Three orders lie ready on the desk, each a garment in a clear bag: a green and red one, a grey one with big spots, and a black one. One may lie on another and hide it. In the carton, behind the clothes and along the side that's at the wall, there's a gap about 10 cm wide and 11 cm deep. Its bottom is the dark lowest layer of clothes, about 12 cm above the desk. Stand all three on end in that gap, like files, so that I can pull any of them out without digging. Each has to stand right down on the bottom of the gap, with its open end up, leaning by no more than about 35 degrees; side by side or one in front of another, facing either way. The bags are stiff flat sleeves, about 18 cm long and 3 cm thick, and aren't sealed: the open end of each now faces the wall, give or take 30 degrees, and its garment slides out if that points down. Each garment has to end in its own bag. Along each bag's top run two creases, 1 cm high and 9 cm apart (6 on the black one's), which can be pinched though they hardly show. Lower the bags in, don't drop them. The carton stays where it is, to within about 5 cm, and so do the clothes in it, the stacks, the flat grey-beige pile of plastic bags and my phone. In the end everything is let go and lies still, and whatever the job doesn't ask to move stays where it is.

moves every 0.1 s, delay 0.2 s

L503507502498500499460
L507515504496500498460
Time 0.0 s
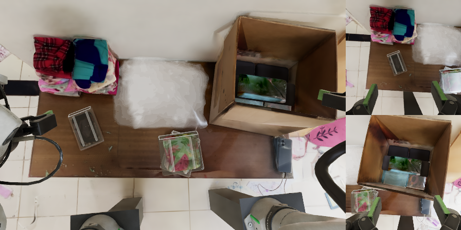C577 R604641297494588547600504506090e600596147 L423643282498588547600497509091e451596135

L513528507493500497460
L518537511490500496464
L523542515489499494481
L519531514492500495486
L519531514492500495500
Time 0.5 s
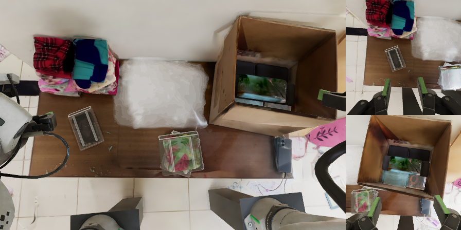C577 R604641297494588547600504506090e600596147 L425651283500591540599496510043e450592139

L520532513492499495500
L523535514491499494500
L520528513493499495500
L521531513492499496500
L523533513492499496500
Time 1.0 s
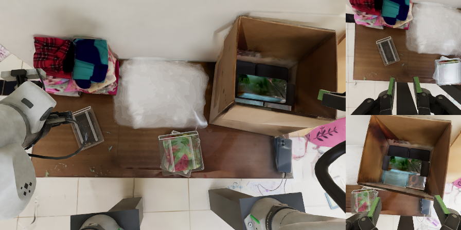C577 R604641297494588547600504506090e600596147 L432665286505596529599492511036e447583150

L526536513491499495500
L521526512493500496500
L521527511493500496500
L523529511493499496500
L527534510492499496500
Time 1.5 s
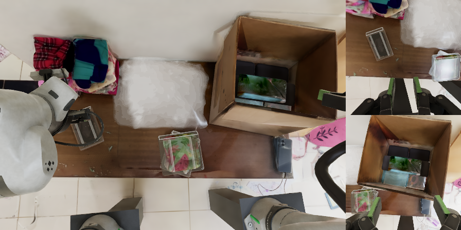C577 R604641297494588547600504506090e600596147 L438678288508598518599490512036e444576164

L530538509492499496500
L532539508492499496500
L531538507493499496500
L532538505493499497500
L532537503494499498500
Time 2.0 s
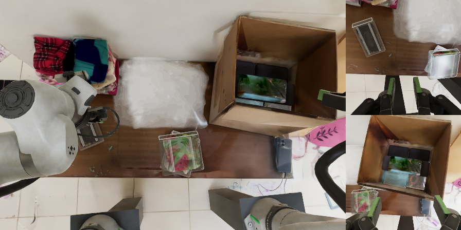C577 R604641297494588547600504506090e600596147 L447692289512599508598487514036e443572178

L532535502494499498500
L533535501495499498500
L534535499495499498500
L534534498496499499500
L535533496496499499500
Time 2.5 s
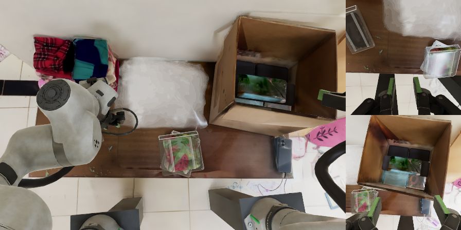C577 R604641297494588547600504506090e600596147 L458707287513599500598487515036e444570194

L536533494497499500500
L535531493
L536531491498499500500
L536531488498500501500
L536530487
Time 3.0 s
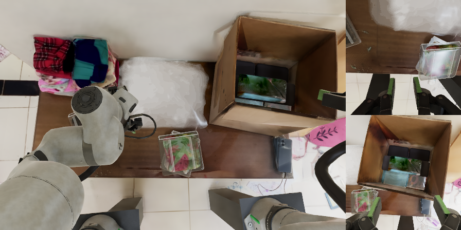C577 R604641297494588547600504506090e600596147 L470719284513599495598488515036e448571207

L537530485500499501500
L537529483500499502500
L537529481
L526520486
L525519485501500502500
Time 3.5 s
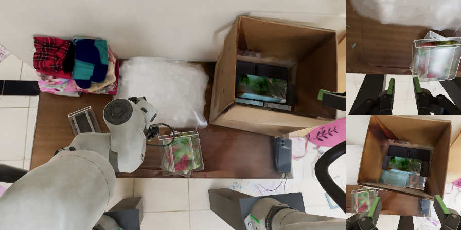C577 R604641297494588547600504506090e600596147 L483731278510599493598491515036e454574217

L526518484502499503500
L531520480503500503500
L526517483503501503500
L525518480503501503500
L525519479503501504500
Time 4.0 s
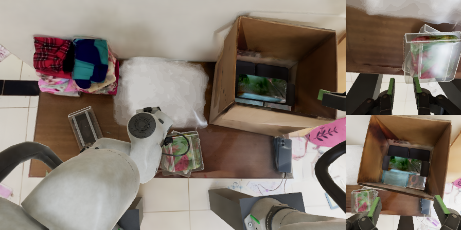C577 R604641297494588547600504506090e600596147 L494738272508600494599493516036e460577224

L526519478504501505500
L522516481503502504500
L519518485503502503500
L515518490503502502500
L511518495503501502500
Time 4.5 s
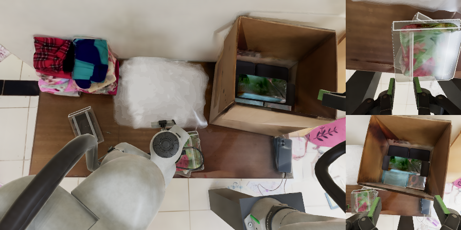C577 R604641297494588547600504506090e600596147 L504745263503600497599498515036e470581226

L509517497502501502500
L508515497
L507512499
L505510500
L503509502
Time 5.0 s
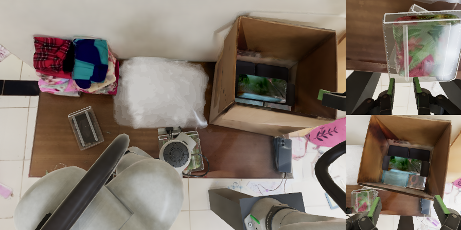C577 R604641297494588547600504506090e600596147 L508751259501600498599500514036e478585228

L502509502
L502510501
L502508501
L502506501
L502503501
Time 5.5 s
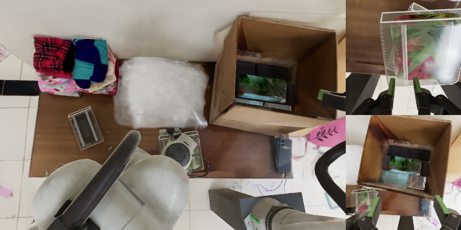C577 R604641297494588547600504506090e600596147 L509755259500600499599500514036e481588230

L502501501
L502499500
L502499500
hold
hold
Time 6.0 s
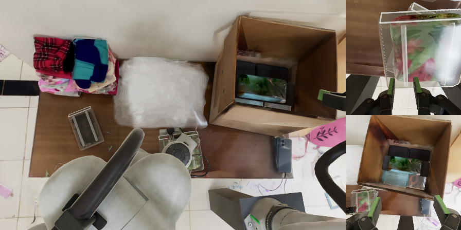C577 R604641297494588547600504506090e600596147 L509756259500600499599500514036e482589231

hold
hold
hold
L498500500
hold
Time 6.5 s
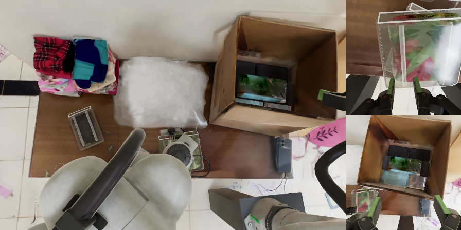C577 R604641297494588547600504506090e600596147 L510756259501600499599499513036e482589231

hold
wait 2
R493500502499497500460 L500509501
R485501505499494500460 L501519504
R471501509497489500460 L502526505
R458502514496484501462 L503531506
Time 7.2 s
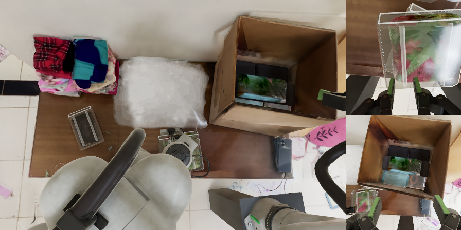C577 R603641297494588547600504506082e601596147 L509756259501600500599499513036e483590232

R453500517496483501476 L505531507
R450498520496481502486 L505527507
R449497522496480502500 L505522506
R451497522496480502500 L504516505
R450497522496479502500 L504511504
